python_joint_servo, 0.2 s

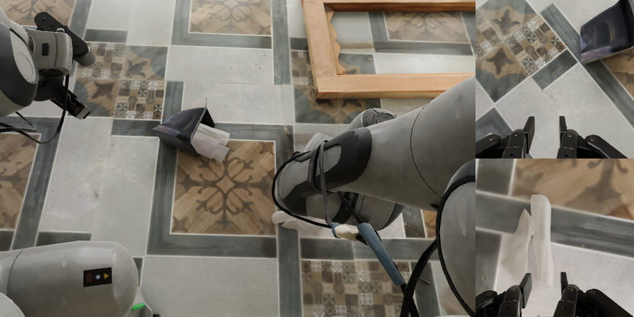R joints 18 1 -3 -169 16 169 -113, 305 -166 38, -3 5 -100, 93 36 -1, 39. L joints 19 -28 6 -164 -11 143 62, 350 370 202, 18 -10 -98, -50 -87 0, 33. Camera 3 -2 862, 41 5 -91, 18 -98 3
right.servo_j([0.318, 0.019, -0.050, -2.953, 0.281, 2.945, -1.964])
right.gripper.move(0.039)
left.servo_j([0.334, -0.482, 0.106, -2.860, -0.195, 2.495, 1.089])
left.gripper.move(0.033)

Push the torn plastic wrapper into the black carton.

right.servo_j([0.310, 0.080, -0.023, -2.955, 0.383, 3.021, -2.069])
right.gripper.move(0.040)
left.gripper.move(0.032)
